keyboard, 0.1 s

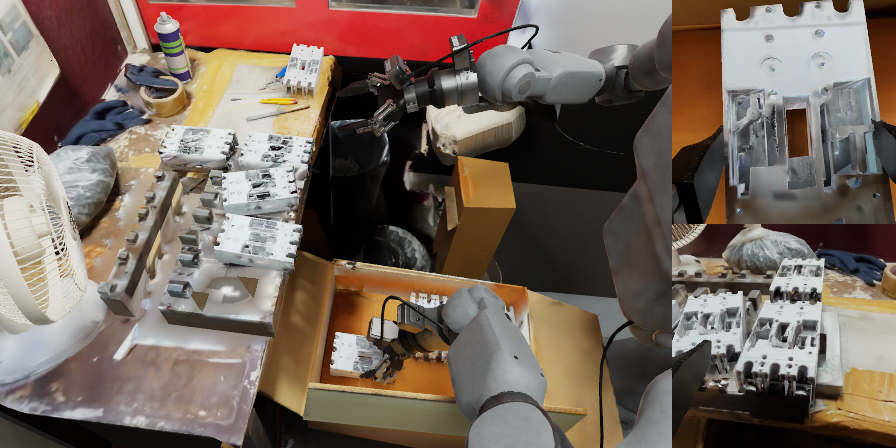R 0 577 671, -96 27 -2, -1 2 100, 100. L 59 947 352, -52 85 7, 13 0 99, 74. Camera 990, 0 81 59, 100 0 0

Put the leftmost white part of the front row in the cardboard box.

L> f3 x40
